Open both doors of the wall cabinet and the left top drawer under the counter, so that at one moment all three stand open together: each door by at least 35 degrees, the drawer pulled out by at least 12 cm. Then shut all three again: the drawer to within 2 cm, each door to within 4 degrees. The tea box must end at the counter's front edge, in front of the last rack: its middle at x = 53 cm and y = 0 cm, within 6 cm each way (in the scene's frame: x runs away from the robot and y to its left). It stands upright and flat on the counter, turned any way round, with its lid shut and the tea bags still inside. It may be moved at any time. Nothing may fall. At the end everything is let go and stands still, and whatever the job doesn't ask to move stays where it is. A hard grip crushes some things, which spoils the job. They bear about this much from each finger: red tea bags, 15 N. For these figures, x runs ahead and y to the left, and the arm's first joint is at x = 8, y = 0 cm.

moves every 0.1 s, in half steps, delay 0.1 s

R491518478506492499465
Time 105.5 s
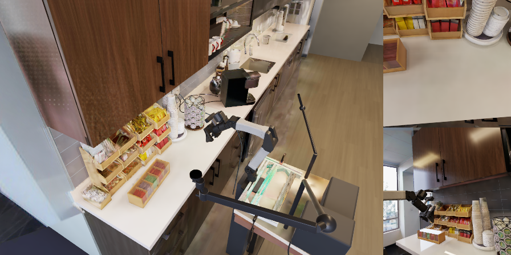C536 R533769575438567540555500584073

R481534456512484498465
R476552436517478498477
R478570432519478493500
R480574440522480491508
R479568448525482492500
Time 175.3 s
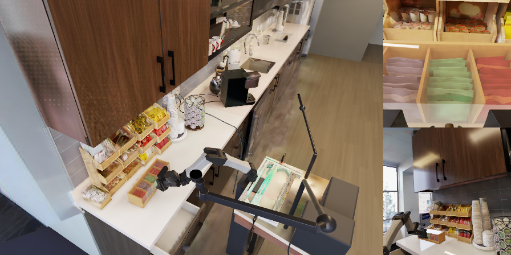C536 R444833524416539538541498591030

R499496498
R499496498
R499496498
R499496498
R499496498
R499496498
R499496498
R498496501
R498496501
R498496501
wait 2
R498496501
hold
R498496501499502503470
R498496501499502503470
R499498498499502503484
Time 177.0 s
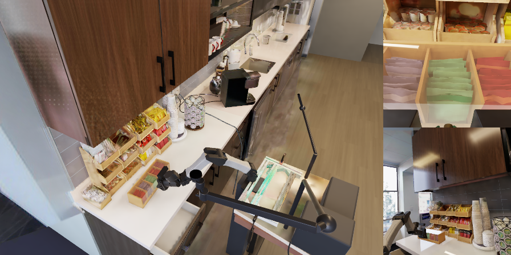C536 R444833525416539539541497591013

R499498498498500501491
R499498498498500501491
R498498501498500501491
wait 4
R524500515
R547502534500502500491
R569502545
R586504561502504495491
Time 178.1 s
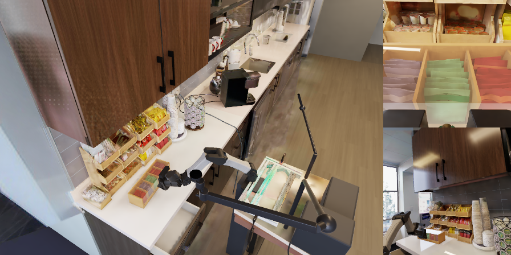C536 R447833525415537537540500592009

R591504574503506494491
R592506581505508493491
R592506585505510493491
R595506586507510492491
R596506585508510489491
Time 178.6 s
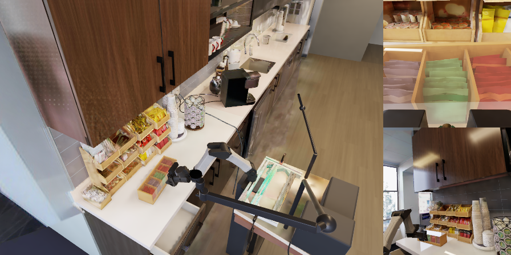C536 R460833534414536536540504592009

R598506584508510489491
R598508584508510489491
R597508582508510489491
R599508581508510489491
R601510580508510489491
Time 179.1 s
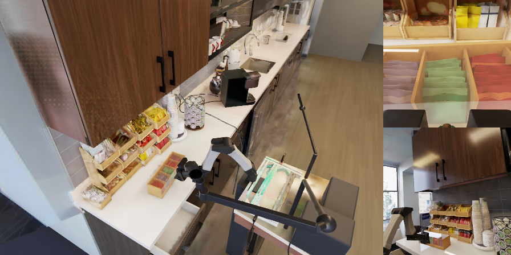C536 R474833545415536538542504591010

R602510578510510488491
R602512578510510488491
R603512577510508488491
R602512575510508488491
R604512574509508486491
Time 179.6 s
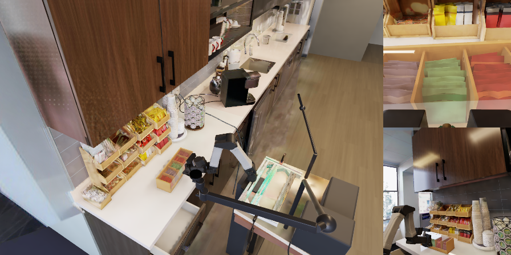C536 R489833557415535540544505590010

R605514571507508487491
R604514570507508487491
R605516567507508487491
R604516565507508487491
R601516560506508486491
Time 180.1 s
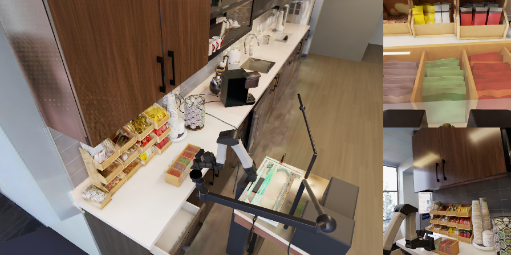C536 R503833569416534542546505588010

R581516543506506486491
R573516536505506484491
R567518528504504487491
R567518528503504485491
R567518528503506485491
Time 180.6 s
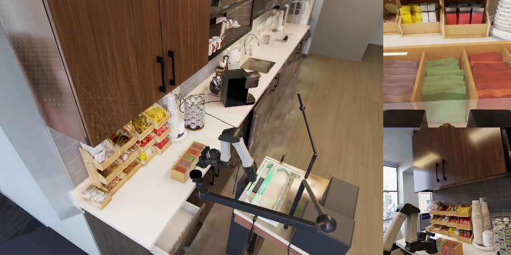C536 R512833576416534543547504588010

R560518525503506485491
R558518520503506485491
R555518519503508485491
R554518517503508485491
R554518517503508485491
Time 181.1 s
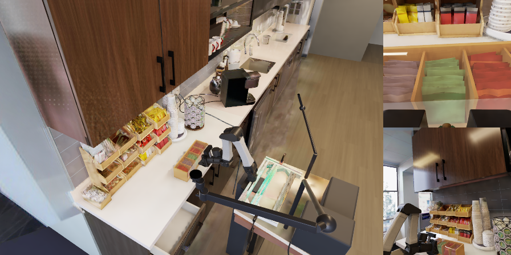C536 R516833579416534543547504588010

R555518519503508485491
R549518515503508485491
R545518513502508486491
R540518508502508486491
R540518508502508486491
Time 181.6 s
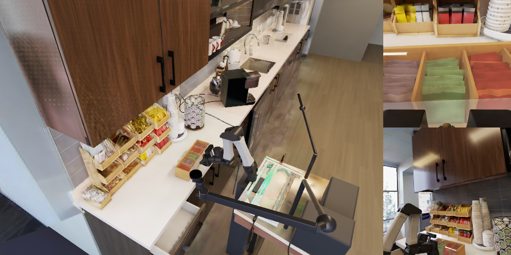C536 R518833581416533543547504588010

R539518509502510486491
R538518507502510486491
R535518507502508486491
R528518506500508487491
R521518505501506488491
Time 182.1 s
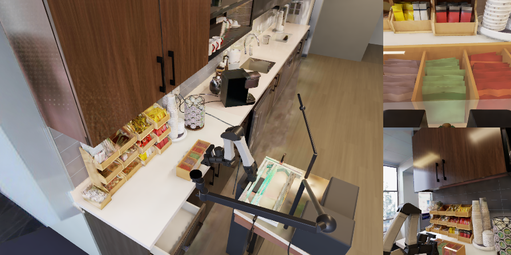C536 R521833581417534544548502588010

R515518503499506489491
R513516502498504492491
R512516501498504492491
R511516499496504493491
R511516499496504493491
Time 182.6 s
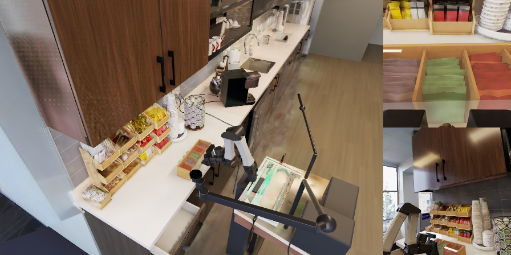C536 R522833582418535546549500587010

R508516498497502495491
R507516496495502496491
R507514496495502496491
R507514496495502496491
R507514496495500496521
R507514496495500496521
R507514496495500496520
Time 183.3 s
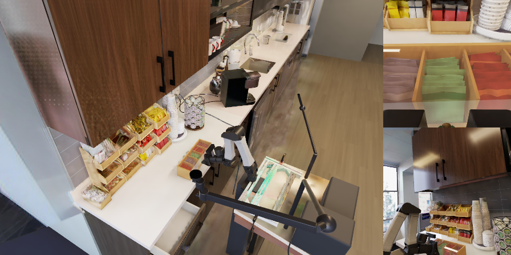C536 R524835583421538548551499586020

R484494490499492507500
R467478488503488514500
R465474489504488516500
R468472494504490516500
R469472496504490516500
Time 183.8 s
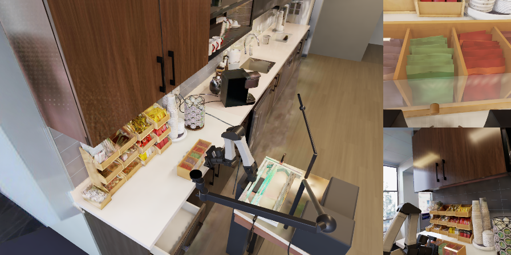C536 R528839583425544550554497584030

R494462480503492514500
R523456466504494512500
R547456455502498508500
R523454441510492506500
R492456432520484503500
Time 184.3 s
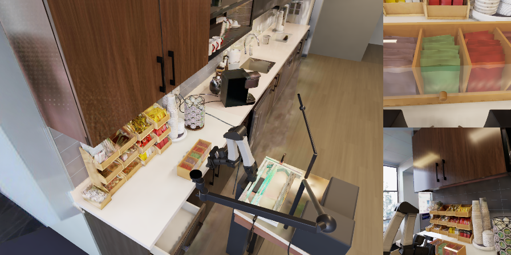C536 R532835577422542547551499586030

R478464432522482502500
R479470439526486498500
R478472446529490499500
R475472448530492498500
R474474446530492498500
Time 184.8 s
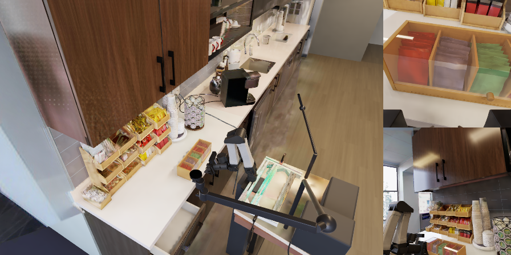C536 R526833559415540535534490594030

R478478449532494497500
R475478452530494498500
R471478452530494498500
R466480452530494498500
R468486451530494493500
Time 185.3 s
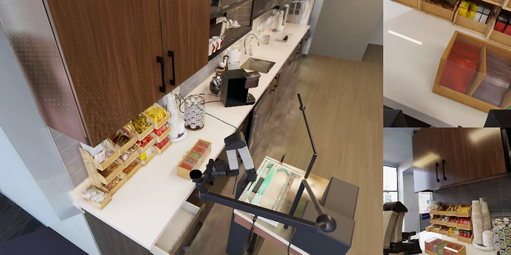C536 R520830543411536528520475595030

R473494449530494489500
R478502449531494486500
R479504450530494484500
R479506448532492483500
R479510448534492482500
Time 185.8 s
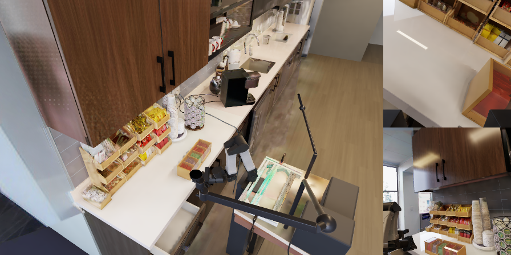C536 R512827527408532521508462592030

R481512447534490482500
R481514447535490480500
R481512447535490481500
R481512447535490481500
R482514444535488481470
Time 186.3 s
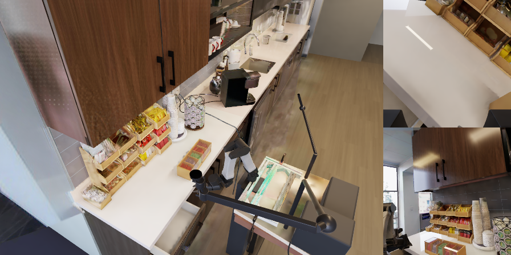C536 R504826511407533514495449586030

R482514444537488481470
R481512447535488481484
R481514442536486483500
R485516440538484482500
R487518441538484482500
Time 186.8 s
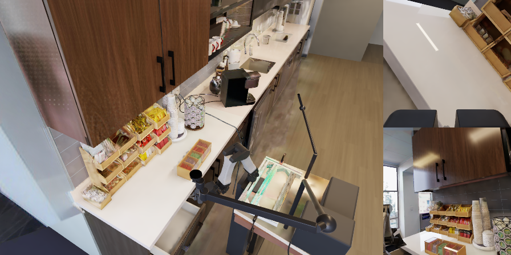C536 R498827494407536507481438576000

R491520439540482481500
R493522438543480482500
R495524448541482483500
R504532446537486485500
R509536443536488486500
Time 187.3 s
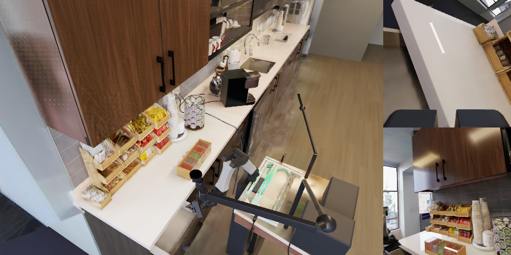C536 R494829478409541499467428561000

R511536443532490488500
R520542442530490489500
R524544447528490490500
R527546452529492491500
R531550452529492491500
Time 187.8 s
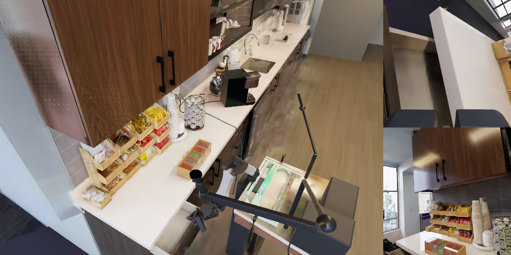C536 R496836463411546494457423547000

R534550453529492491500
R533550456528492492500
R526558464528492492500
R520564469527494495500
R515566476525496496500
